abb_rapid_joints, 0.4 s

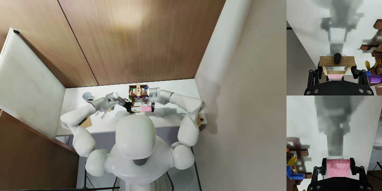R joints 117 22 -130 -85 -126 -44 -57, 450 -122 128, 0 1 -100, -100 2 0, 51. L joints -105 35 119 -88 117 -27 45, 453 50 132, 0 -50 -86, 100 -1 0, 60. Camera -136 -29 1298, 52 -2 -85, -7 -100 -3
T_ROB_R: MoveAbsJ [117.0,21.7,-130.4,-85.1,-125.7,-44.2,-57.3], vmax, fine, tool0;
T_ROB_R: g_MoveTo 51.0;
T_ROB_L: MoveAbsJ [-105.5,34.9,119.0,-88.0,116.7,-26.8,45.4], vmax, fine, tool0;
T_ROB_L: g_MoveTo 59.6;

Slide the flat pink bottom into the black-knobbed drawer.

T_ROB_R: MoveAbsJ [116.7,20.7,-129.7,-85.3,-125.9,-45.2,-56.6], vmax, fine, tool0;
T_ROB_R: g_MoveTo 10.4;
T_ROB_L: g_MoveTo 18.7;
